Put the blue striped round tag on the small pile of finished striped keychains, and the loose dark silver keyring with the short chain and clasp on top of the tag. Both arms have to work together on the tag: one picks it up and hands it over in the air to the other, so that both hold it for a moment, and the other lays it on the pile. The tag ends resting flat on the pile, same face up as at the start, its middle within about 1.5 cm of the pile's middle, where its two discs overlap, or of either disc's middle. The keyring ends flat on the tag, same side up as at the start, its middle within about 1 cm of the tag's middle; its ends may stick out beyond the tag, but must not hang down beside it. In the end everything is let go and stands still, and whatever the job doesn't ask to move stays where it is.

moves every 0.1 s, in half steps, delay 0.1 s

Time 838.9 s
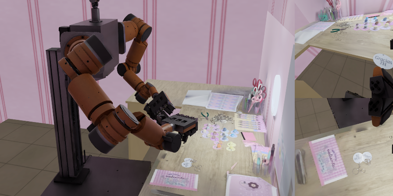C520 R537684605486598517405492471051e479610497 L533702693552585513562473426044e460642795 E500537

L483502495481504473500e484494489
L483504495479506473500
L489506496481504473500
L493506495481502473491
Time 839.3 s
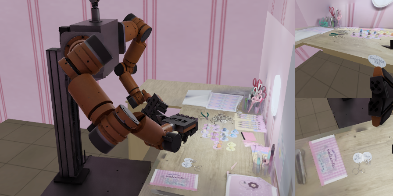C520 R537684605486598517405492471051e479610498 L530702691570572499551450430045e457641791 E500537

L493506495481504473491e550514483
L497510496481504473500e573516478
L497512496481506473500
L501512494481504473500
